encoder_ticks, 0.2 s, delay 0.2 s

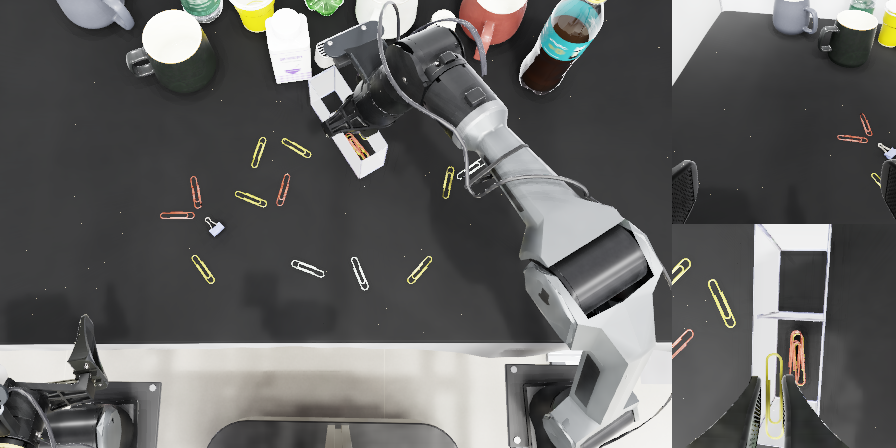R joints 29 117 -101 10 66 -3, 387 -44 108, 13 28 -95, 51 -84 -17, 9. L joints 0 0 -29 2 63 -5, 108 314 202, 86 6 -51, 9 -100 3, 99. Camera 54 -5 893, 24 -1 -97, -3 -100 0
2382,3379,902,2160,2800,2017,9,2051,2045,1712,2070,2765,1989,99

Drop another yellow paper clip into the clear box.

2381,3388,912,2160,2786,2017,5,2051,2045,1712,2070,2765,1989,99
